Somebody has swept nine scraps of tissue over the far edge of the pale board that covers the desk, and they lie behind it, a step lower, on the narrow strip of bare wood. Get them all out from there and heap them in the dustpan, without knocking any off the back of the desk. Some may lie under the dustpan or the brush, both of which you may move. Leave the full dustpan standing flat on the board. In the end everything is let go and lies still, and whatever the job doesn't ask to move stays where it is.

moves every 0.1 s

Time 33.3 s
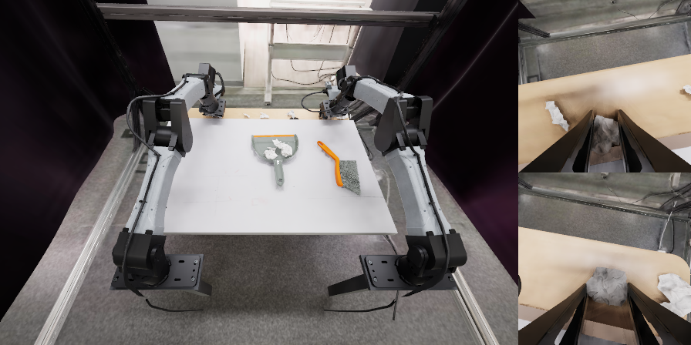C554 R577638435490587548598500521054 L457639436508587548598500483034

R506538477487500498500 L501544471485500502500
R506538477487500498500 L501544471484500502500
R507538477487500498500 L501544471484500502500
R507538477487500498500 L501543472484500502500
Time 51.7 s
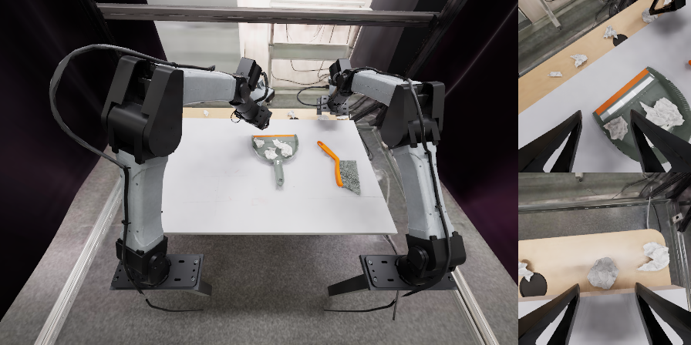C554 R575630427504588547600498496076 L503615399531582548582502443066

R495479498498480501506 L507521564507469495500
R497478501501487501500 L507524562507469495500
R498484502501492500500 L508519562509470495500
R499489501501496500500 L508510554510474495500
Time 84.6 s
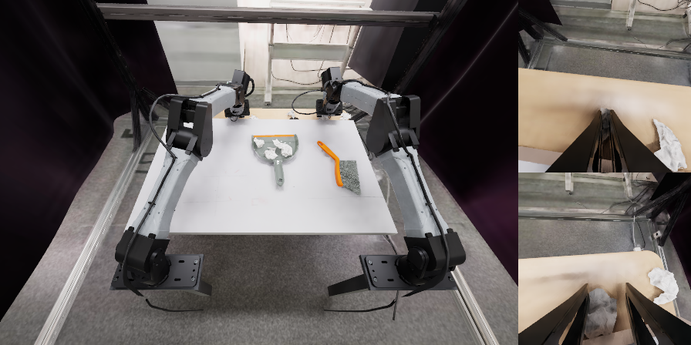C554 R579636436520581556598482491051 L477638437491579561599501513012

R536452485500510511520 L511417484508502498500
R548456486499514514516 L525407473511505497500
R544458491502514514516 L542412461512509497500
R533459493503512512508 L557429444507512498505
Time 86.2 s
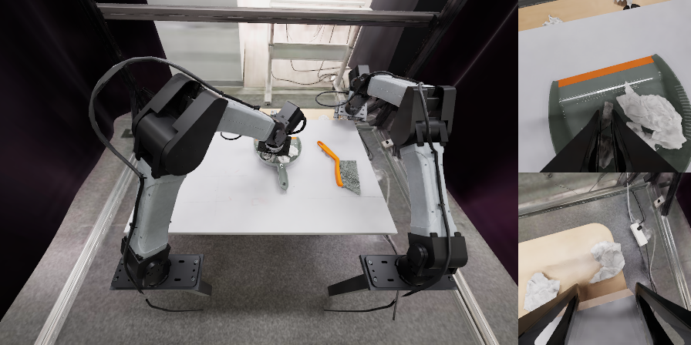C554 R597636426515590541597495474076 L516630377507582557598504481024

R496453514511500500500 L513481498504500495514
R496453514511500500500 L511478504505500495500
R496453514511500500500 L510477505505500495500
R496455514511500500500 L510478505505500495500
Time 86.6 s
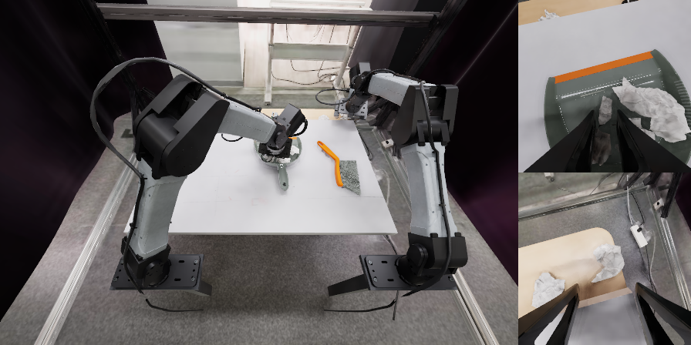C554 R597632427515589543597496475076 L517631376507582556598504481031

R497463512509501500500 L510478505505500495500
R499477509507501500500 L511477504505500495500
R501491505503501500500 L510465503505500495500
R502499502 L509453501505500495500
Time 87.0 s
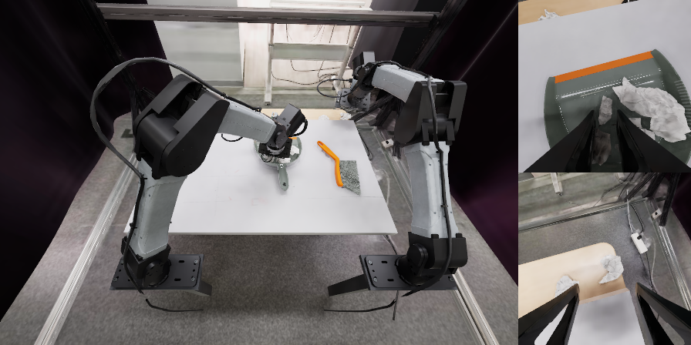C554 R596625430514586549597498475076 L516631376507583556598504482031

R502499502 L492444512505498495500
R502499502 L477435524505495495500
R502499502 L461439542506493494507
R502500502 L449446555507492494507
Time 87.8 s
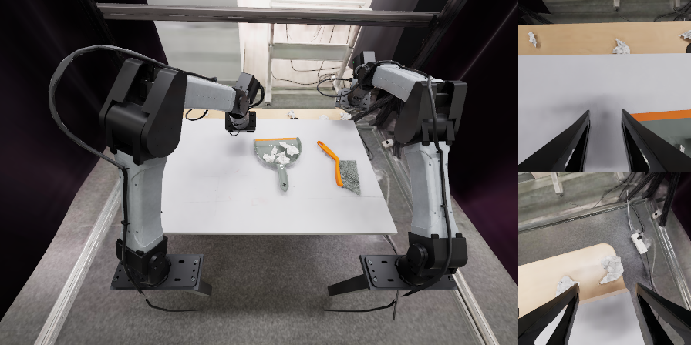C554 R596624430514586549597498475076 L484623399498584554600502501044

R502501501 L450478556505496498506
R502501501 L448480555505495498500
R502501501 L448480555505495499506
R502501501 L448479556505495499505
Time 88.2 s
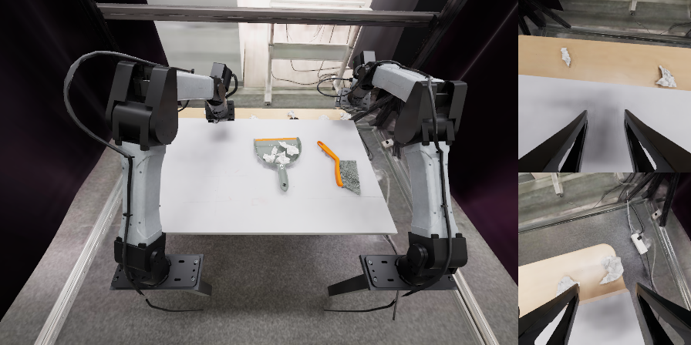C554 R596624430514586549597498475076 L463625415493584553599501511051

R502502500 L450484554504495499500
R502502500 L451489550504495500500
R502503500 L461491539503497500500
R502503500 L471490530503498500500
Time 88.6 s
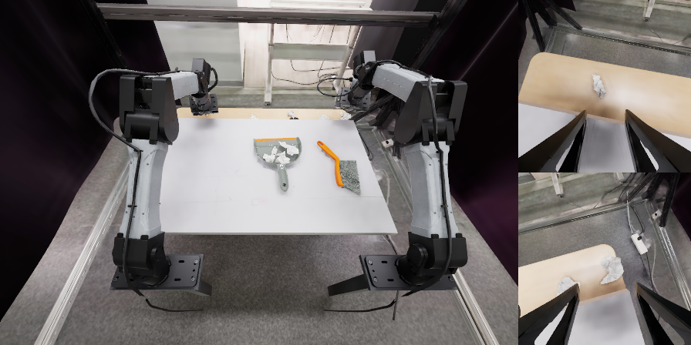C554 R596624430514586549597499474076 L445631430489585552598501520052

R502503500 L488482519503501500500
R502503500 L500474513505502500500
R502503500 L506470510506502500500
R502503500 L508469510507502500500
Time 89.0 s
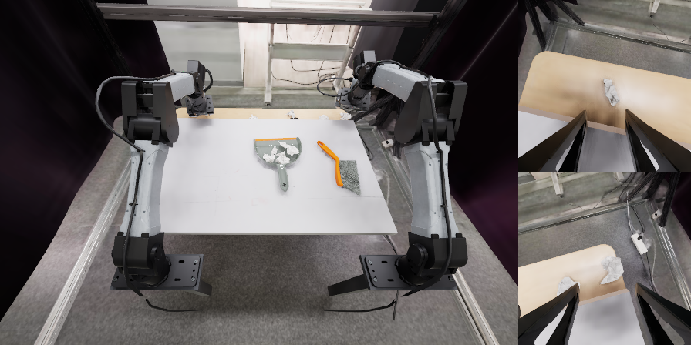C554 R596624430514586549597499474076 L441633431489586549598501521052

R502503500 L507468511507502500500
R502503500 L507468511507502500500
R502503500 L507468511507502500500
R502503500 L507467512508502501500
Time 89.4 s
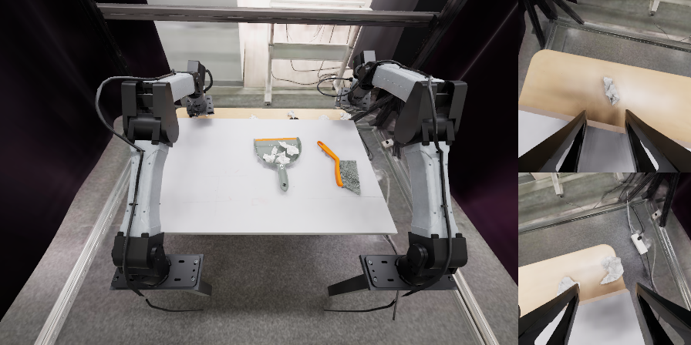C554 R596624430514586549597499474076 L441633431489587549598501521052

R502503500 L507467513508502501500
R502503500 L507469512508502501500
R501503500 L506470511507501500500
R501503500 L505471510507501500500
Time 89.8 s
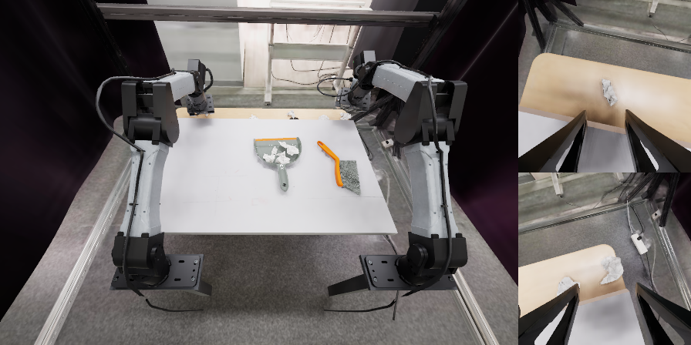C554 R596624430514586549597499474076 L442632431489586550598501520052

R501503500 L505472510507501500500
R501502500 L505473510507501500500
R500502500 L505473510507501500500
R500502500 L505473510507501500500
R500503500 L505473510507501500500
R501502500 L505473510507501500500
R500503500 L505474509507501500500
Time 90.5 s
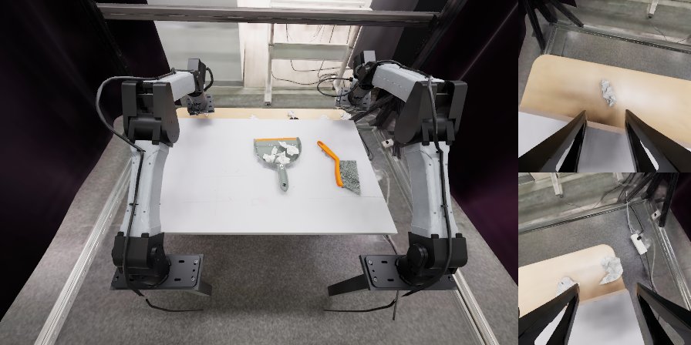C554 R596624430515586549597498474076 L442632432489586550598501520052

R500503500 L504475509506501500500
R500503500 L502477507505500500500
R500503500 L500478506505500500500
R500502500 L500482504504500500500
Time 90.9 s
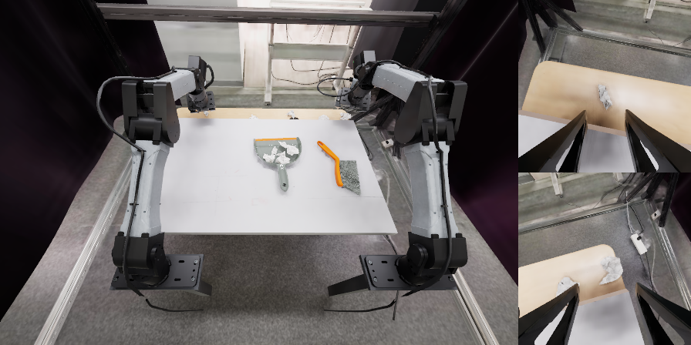C554 R596624430515586549597498474076 L443630433490585552598500519052

R500502500 L500484502503500500500
R500502500 L500484502503500500500
R503504504501496500491 L499486502503500501500
R507506508502491500491 L499488501503500501500
R509512513502486500495 L498493503504500501500
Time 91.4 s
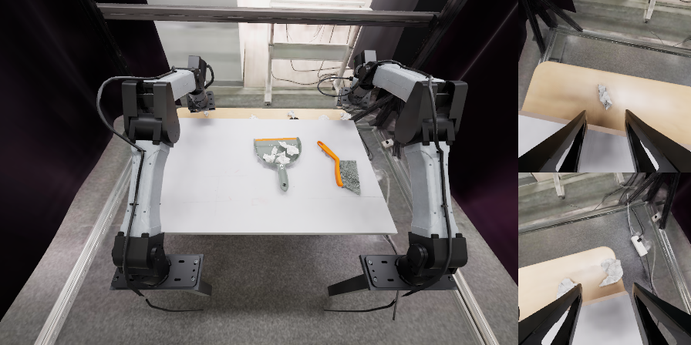C554 R597623431514585551597498477068 L443630433490584553598500519052

R511519516502484500500 L497498504504500500500
R509528517501485500500 L496506507503500500500
R504535517500486500500 L495510510503499500500
R497535515499489501500 L496516512
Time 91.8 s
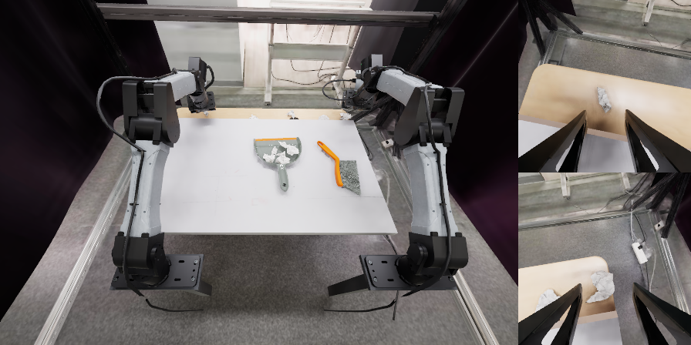C554 R602629437510583554599497486068 L443630435490583555598500519052

R495531512499491501500 L497523513
R494525508499493501500 L496528509
R495522504499495501500 L496528506
R495521503499496501500 L495524504
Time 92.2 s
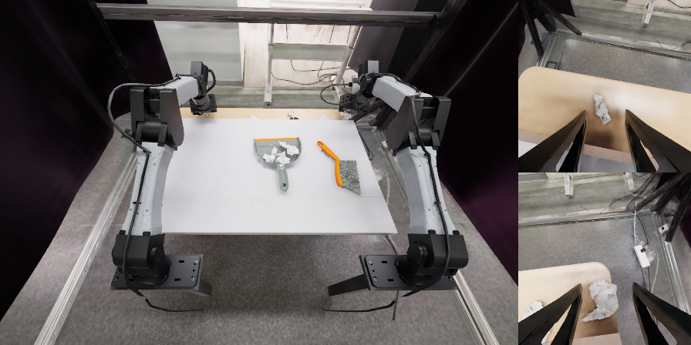C554 R602634440508583555599497489068 L443635438490582556598499519052

R495522502499496501500 L495520505
R495525499497496501500 L495522500497500501500
R495527495495496502500 L495525496495500501500
R495531491493496502500 L495531490492500501500
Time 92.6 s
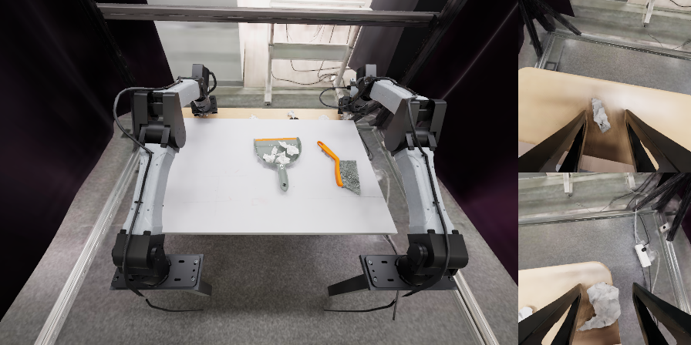C554 R602638440508583555599497489068 L443638439490582556598500518052

R495534487491497502500 L495535485490499500500
R494539483489497502500 L495539482488499500500
R494546478486497502500 L495547478486499500500
R495546478486497502500 L495546478486499500460
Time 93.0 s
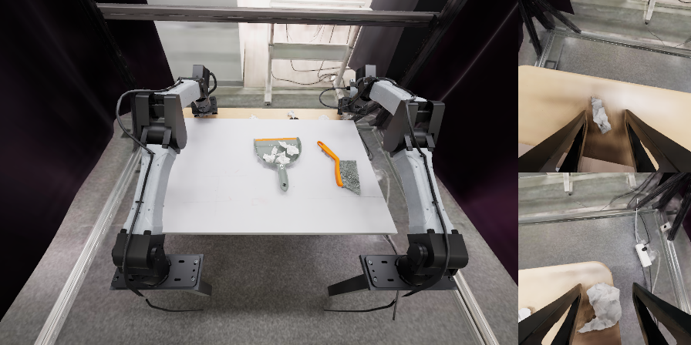C554 R602638440508584554599497490068 L443638439489583555598500518044

R496546478487497502500 L495546478487499500460
R496546478487497502500 L496546477487499500474
R495546478487497502500 L496546477487499500495
R495546478487497502500 L496546477487499500500
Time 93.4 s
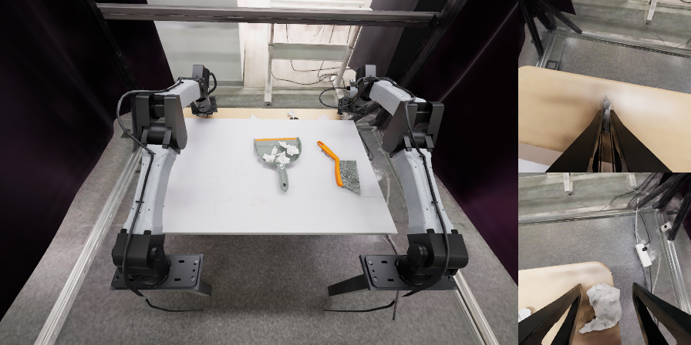C554 R602638440508584554599498490068 L443639439489583555598501519012

R495546478487497502500 L497546477487500500500
R495546478487497502500 L497546477487500500500
R495546478487497502500 L497546477487500500500
R495546478487497502500 L497546477487500500500
R495545478487497501500 L497545477487499500500
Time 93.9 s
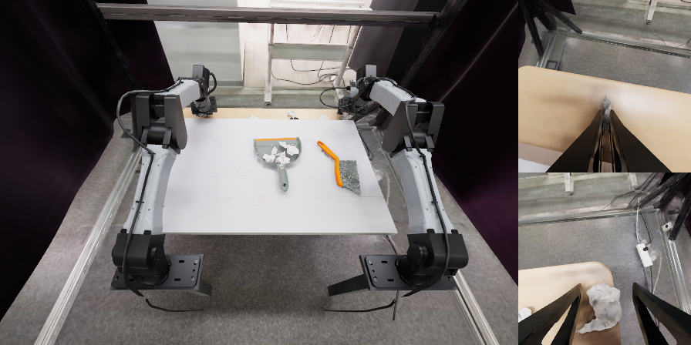C554 R602638440507584554599499490068 L443639439489583555598501519012

R496545478487497501500 L497545477487499500500
R497544478487498500500 L497545477487499500500
R497544478487498500500 L497545477487500500500
R497544478487498500500 L497545477487500500500
R496545478487497500500 L497545477487499500500
R493544476487497501490 L498538482489500500495
R489544475487497501490 L500531486491500500490
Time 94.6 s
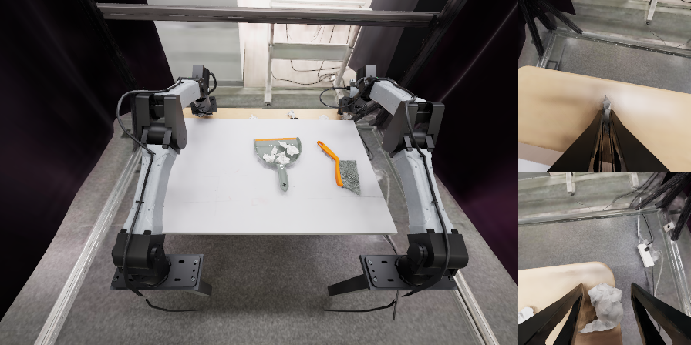C554 R601638441505584555600500491061 L443639439488583555598501519011

R491544474487498500484 L500523490493500500490
R494544475487499499489 L500516494496500500500
R496544475486499499486 L499513496497500500500
R499544474486499499491 L499510497498500500500
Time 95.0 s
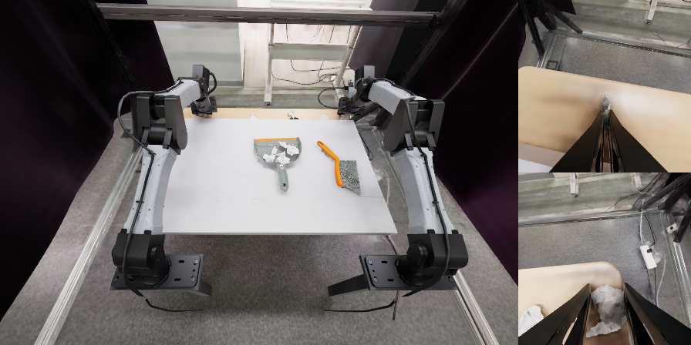C554 R599638441504583556600501492043 L443639439488583554598501519009

R500544474486500499489 L499510497498500500505
R500544474486500499492 L499510497
R500544474485500499493 L499510497
R500544473485500499493 L499510497
R500544473485499499490 L500510497
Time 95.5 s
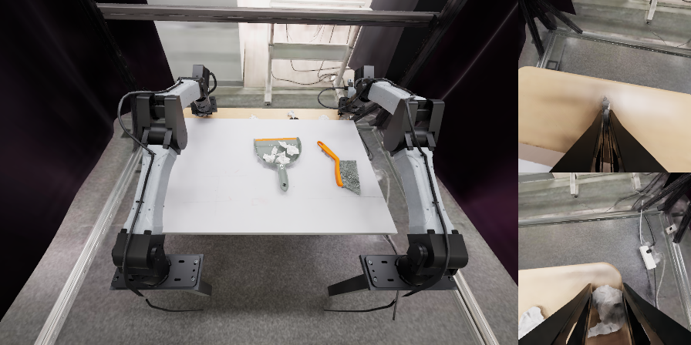C554 R599638441504583556600500492041 L443639439488583554598501519009

R500544473485500499490 L500510497
R500544473485500499490 L500510497
R500544473485500499490 L500510497
R501544473485499499490 L499510497
R501544473485500499490 L499510497
R501544473485500499490 L500510497
R500544473485500499490 L500510497
R500544473485500499490 L499510497
R501544473485500499490 L499510497
R501544473485500499490 L499509497
R500544473485500499490 L500510497
R500544473485499499490 L499509497
R501544473485500499490 L500510497
R500544473485500499490 L500510497
R500544473485500499490 L499509497
R500544473485500499490 L499509497
R500544473485499499490 L500510497
R500544473485499499490 L500510497
R500544473485500499490 L499510497
R500544473485500499490 L499510497
R500544473485500499490 L500510497
R500544473485500499490 L500509497
R501544473485500499490 L500510497
R501544473485499499490 L500509497
R500544473485499499490 L499510497
R500544473485500499490 L499510497
R500544473485500499490 L500509497
R500533479489500499505 L500497497500500500500
R499521485493500499500 L500484497501500500500
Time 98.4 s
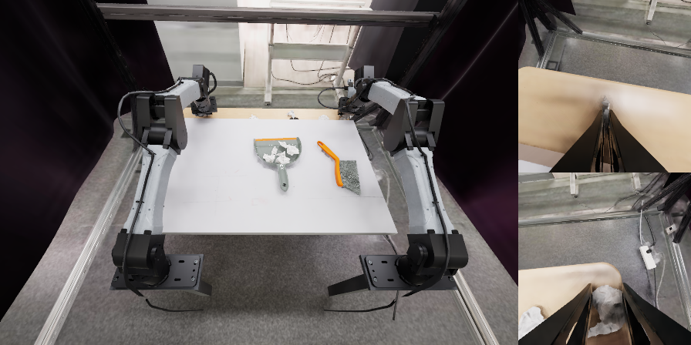C554 R599638441504582556600500492041 L443639440488583555598501519009

R498515489495500500500 L499458497504500500500
R497508492497500500500 L499433497506500500500
R494507492496500500500 L514419488508502500500
R492505492497500500500 L528406484512504500500
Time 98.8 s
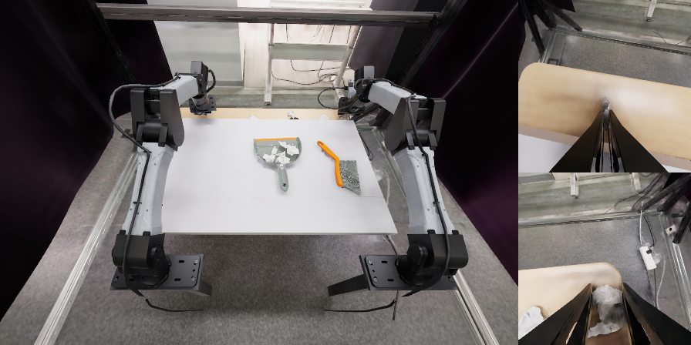C554 R599638441504582557600500492041 L443633434489585552598502518009

R489503493497500500500 L547419473512507500500
R487501493497500500500 L564436471512509499500
R484499493 L570457466510509499500
R482497494 L568468465509508499500
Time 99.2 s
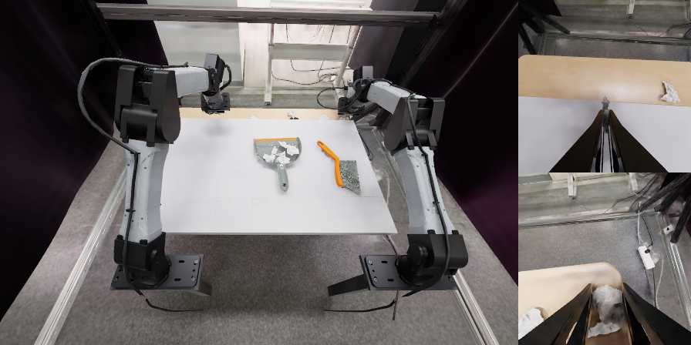C554 R599638441507582557600499490041 L464624420496585553600501504009

R480495494 L562470464509507499500
R479493495498498501500 L560464466510506498500
R484493498 L561460467511505498500
R490493499 L563459468511505497500
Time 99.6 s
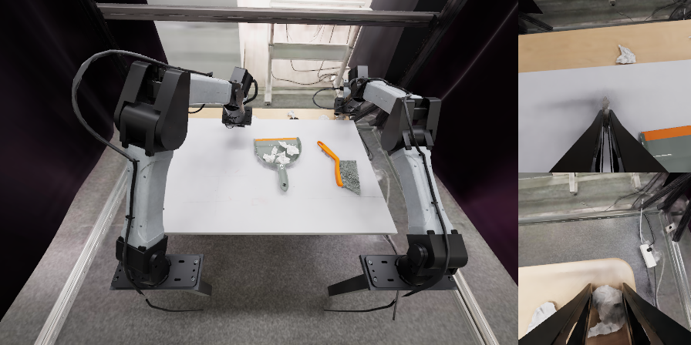C554 R595638440506583555600499491041 L486625403502586551600503492009

R494493499 L563463465510505497500
R494493499 L562467463508505497500
R494493499 L559471464507504497500
R494493499 L557473465507504496500
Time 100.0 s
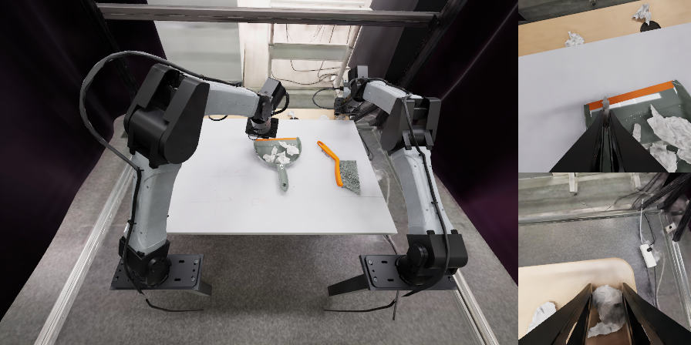C554 R594638440506583555600499491041 L509624388509585551598502479009

R494493499 L544480471506502497500
R494493499 L533487477506499497500
R494493499 L522493487506497497500
R494493499 L514501494506495497500
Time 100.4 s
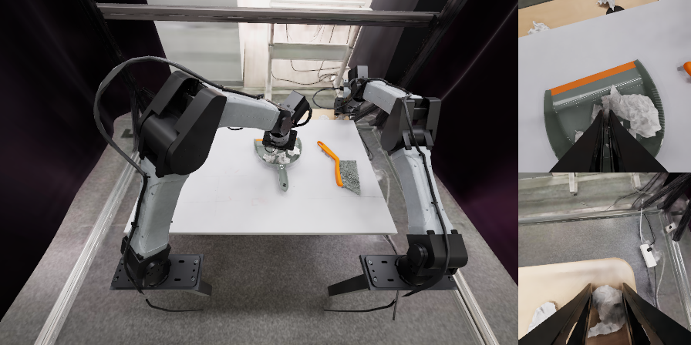C554 R594638440506583555600499491041 L521626378512585551597502474009

R495493499 L507499501506495497520
R495493499 L503497504505495498520
R496493500 L502492506505496498513
R498493500 L501489507505496498500
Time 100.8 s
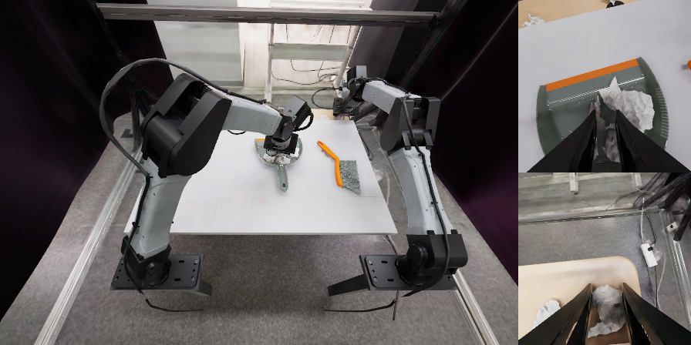C554 R593638439506584555600499492041 L522628377511585552597501476028

R500493501 L501488507505497498500
R500493501 L501488506505497498500
R500493501 L501489506505497498500
R501493501 L501489506505497498500
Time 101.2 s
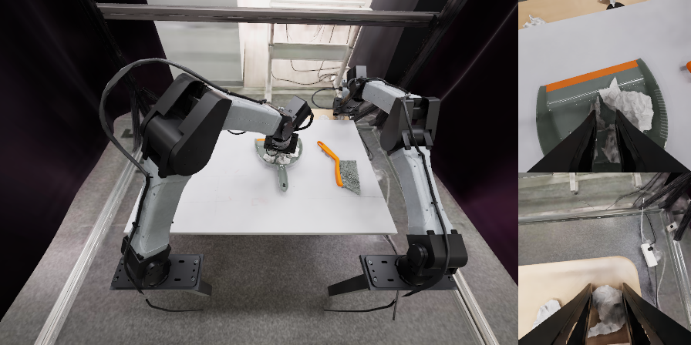C554 R593638439506584555600499492041 L522628377512585552597501476028

R500493501 L500478504505497498500
R500493501 L499467502504497499500
R500493501 L495458509503491493500
R500493501 L493448518503484488500
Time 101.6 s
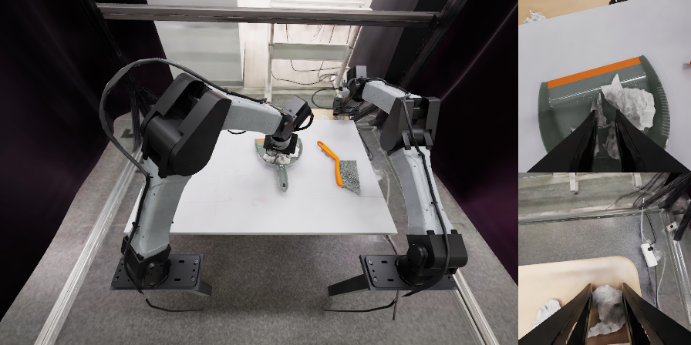C554 R593638439506584555600499492041 L521627377510586550598501479028

R501493501 L491449533503474478495
R500493501 L487456544502466472495
R501494502 L483468548500461468493
R501493502 L483479548498460467495
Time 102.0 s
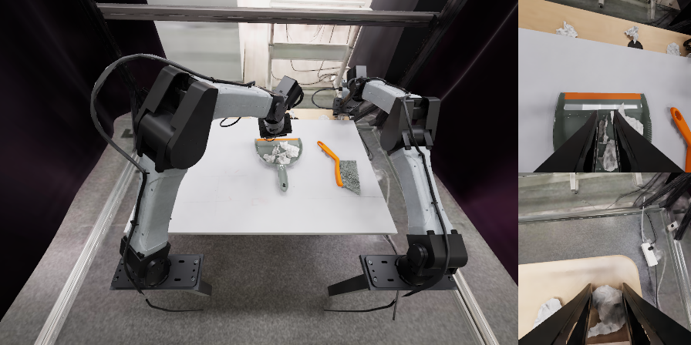C554 R593638439505584554600499492041 L516619389513583554597478510021

R501493502 L487490546496460467493
R501493503 L488496546496460467495
R502493503 L489494546497460467494
R502493503 L489491547498460466500
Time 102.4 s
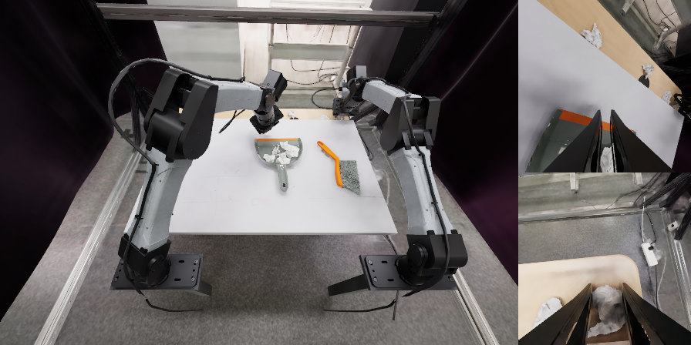C554 R593638439505584554600499492041 L510623402515584553576456548014

R501493503 L489490549498460466500
R501493503 L489491550498459466500
R502493503 L488494548498460467500
R502493503 L487497543497461468500
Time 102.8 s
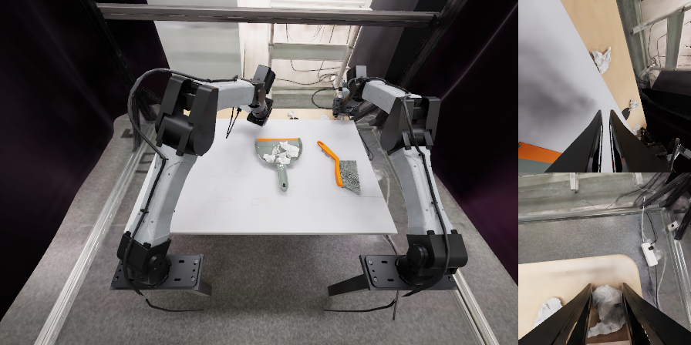C554 R593638439505584554600499492041 L506626416518581556536442573013

R502493503 L490496534498467473500
R501494503 L492494528499473477500
R501493503 L496489518500482484500
R502493503 L499484512502489490500
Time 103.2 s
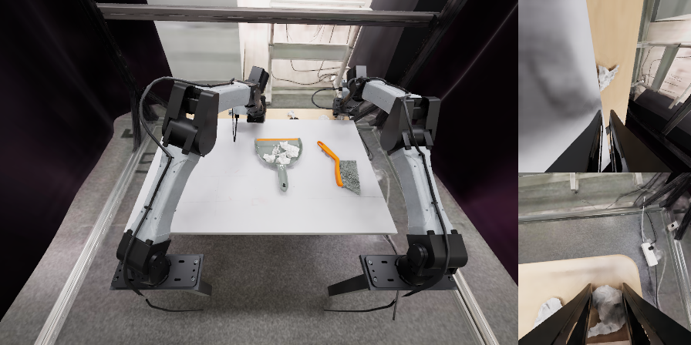C554 R593638439505584554600499492041 L503630423519580557507441581013

R502493503 L501482509503494494500
R502493503 L500482508503496496500
R502493503 L500482508503497497500
R502493503 L500484507503498497500
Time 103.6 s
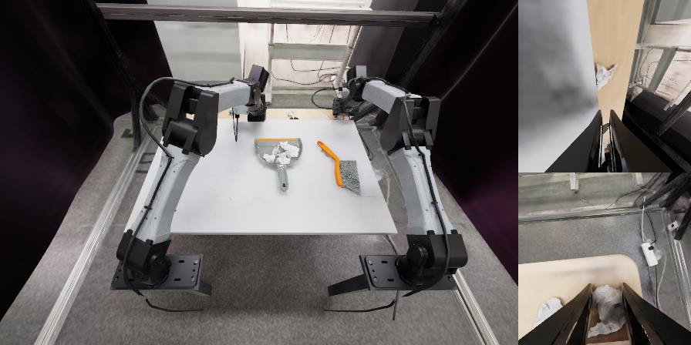C554 R593638439505584554600499492041 L504629424519580558503441581013

R502493503 L499486506503498498500
R501493503 L499488505502498498500
R502493503 L498488505502498498500
R502493503 L499487505502498498500
R502493503 L498487505503498499500
R501493503 L498487505503498499500
R502493503 L498487505503498499500
R502494503 L498487505503498499500
R501493503 L498487505503498499500
R501493503 L498487505503498499500
R502493503 L498488505503498499500
R502494503 L498488505503499499500
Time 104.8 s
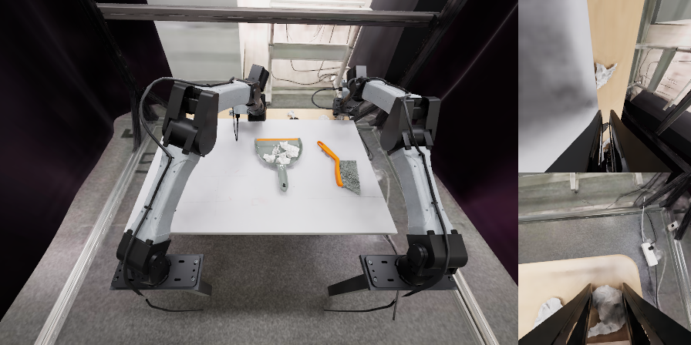C554 R593638439505584554600499492041 L504629424520579557502441581013

R502493503 L498488505503499499500
R502493503 L498488505
R501493503 L499488505
R502494503 L499488505
R502493503 L499488505
R502493503 L499488505
R502493503 L499488505
R501481502503500500500 L501494511
R501468501505500500500 L502500518502499499500
R501452502508500500500 L504509520
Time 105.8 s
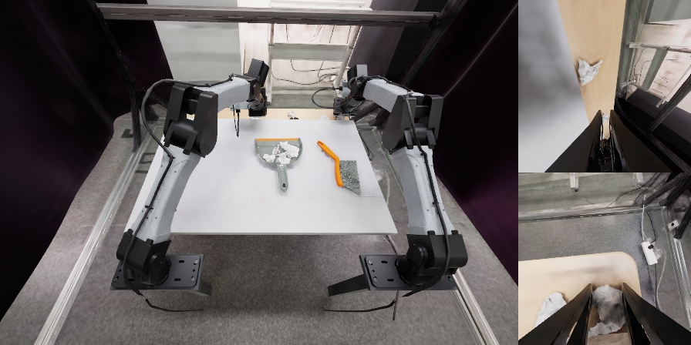C554 R593636437505585553600499492041 L505623429521575563499436577013

R501439505511500500500 L502528513496499502500
R497435503511500500500 L498543501492500504500
R493439499509500500500 L497544495492500504500
R479459485505498499500 L497539493493500503500
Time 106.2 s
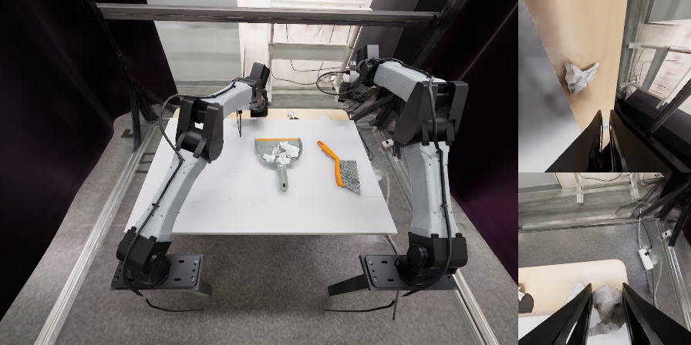C554 R591617436504580560600500493041 L506630432521576562499437578013

R467477472502497499500 L498532497495500502500
R453493458500495499500 L496530498495500502500
R445494457503495499500 L493528498495499503500
R444492459505495499500 L488523496495499503500
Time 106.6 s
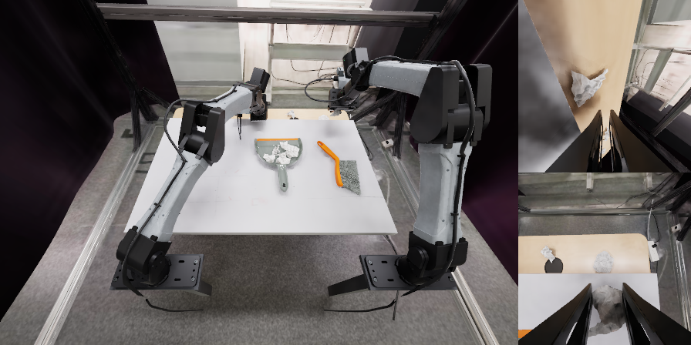C554 R574617417499585553600500502041 L505634433520577560500438579013

R445488462507496499500 L485517496495499503500
R447487464507497500500 L484515495494499504500
R448489463506498500500 L483514494494499504500
R447491461505498500500 L484513493494500504500
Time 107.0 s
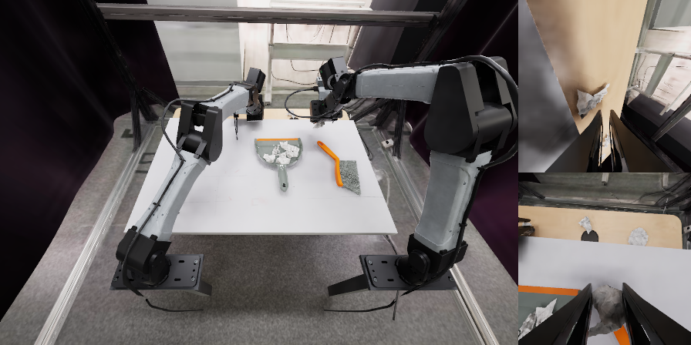C554 R553616400494585552599500512041 L501635433518579559498440580013

R447494459505498499500 L485512494494500504500
R448497459504498499500 L485512493494500505500
R451498460503499499500 L485510493494500505500
R462505471504501500500 L485511493494500505500
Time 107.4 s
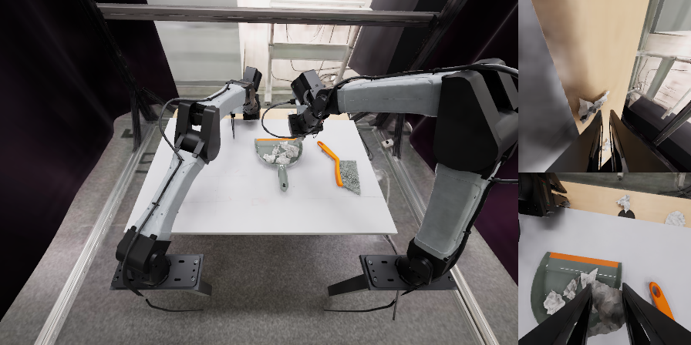C554 R533616383490585551598499521041 L497635433515580557498442582013

R472512478504503500500 L484511493494500505500
R484519488504505500500 L483512493494500505500
R489521496505505500500 L483512493494500505500
R495514505505505500520 L486512493495501504500
